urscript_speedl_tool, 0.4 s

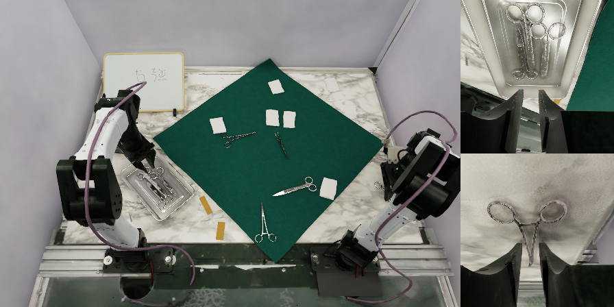R 535 931 374, -1 100 -2, 100 1 3, 23. L -248 836 429, -1 100 -2, 73 2 69, 21. Camera 946, 1 87 49, 100 -1 0

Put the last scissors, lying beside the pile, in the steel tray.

speedl(in_tool([-0.001, -0.003, -0.128, 0.01, 0.01, 0.00]), a=5) # right
rq_move(191) # right
speedl(in_tool([-0.084, 0.078, 0.007, -0.08, 0.08, 0.47]), a=5) # left
rq_move(176) # left
